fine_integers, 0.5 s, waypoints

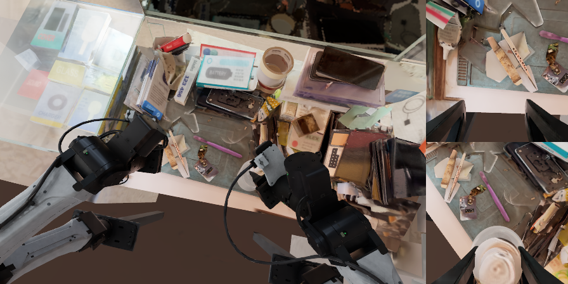R 247 -96 201, 39 48 -79, 77 -64 -1, 37. L 237 194 170, 30 3 -95, 6 -100 -2, 60. Camera 151 0 776, 24 5 -97, 20 -98 0
24660,-9625,20131,-24731,-11535,-8435,3744,23655,19360,17019,-30794,-953,-4687,5974

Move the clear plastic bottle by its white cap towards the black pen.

24336,-9795,20365,-24733,-11525,-8332,2564,23637,19333,17034,-30796,-954,-4696,6016
